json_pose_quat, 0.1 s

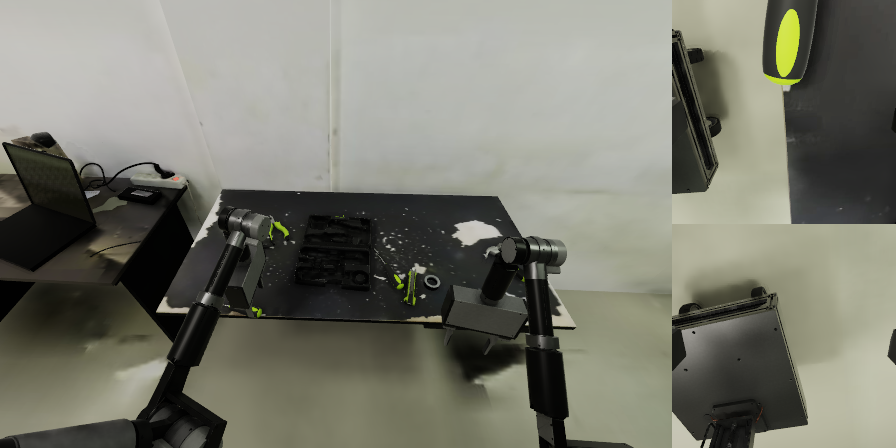R 451 -319 85, -16 4 -99, -23 -97 0, 82. L 577 211 83, 0 0 -100, 100 -10 0, 82. Base. Camera 143 -1 774, 73 -1 -69, 0 -100 1
{"right": {"position": [0.451, -0.319, 0.085], "rotation": [0.009, -0.990, 0.117, 0.081], "gripper": 0.082}, "left": {"position": [0.577, 0.211, 0.083], "rotation": [0.001, -0.741, -0.671, 0.000], "gripper": 0.082}, "base": [0.000, 0.000, 0.000]}

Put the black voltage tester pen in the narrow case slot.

{"right": {"position": [0.451, -0.320, 0.085]}, "base": [0.009, 0.003, -0.001]}
